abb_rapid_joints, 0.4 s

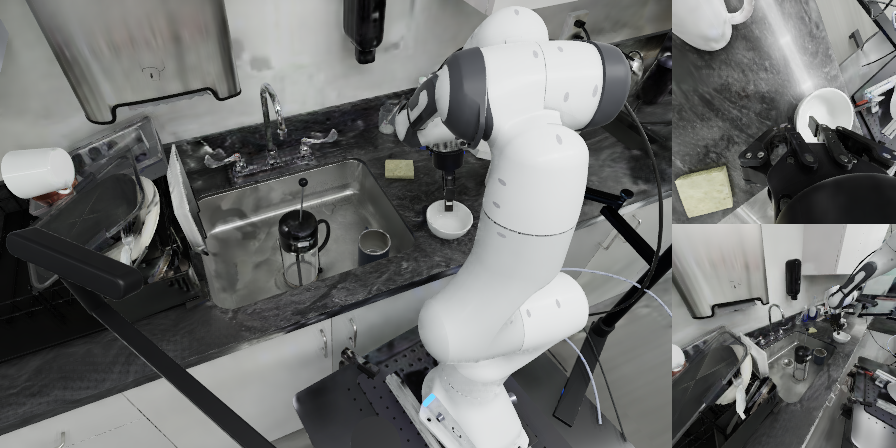R joints -15 13 -15 -129 -8 126 -81, 388 -266 51, -27 -2 -96, -77 60 20, 34. Camera -167 375 863, 58 -32 -75, -48 -88 0
MoveAbsJ [-15.1,13.0,-15.4,-129.2,-7.5,126.0,-80.7], vmax, fine, tool0;
g_MoveTo 34.5;

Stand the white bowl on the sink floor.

MoveAbsJ [-15.5,14.5,-15.4,-128.2,-7.3,126.4,-81.2], vmax, fine, tool0;
g_MoveTo 30.8;
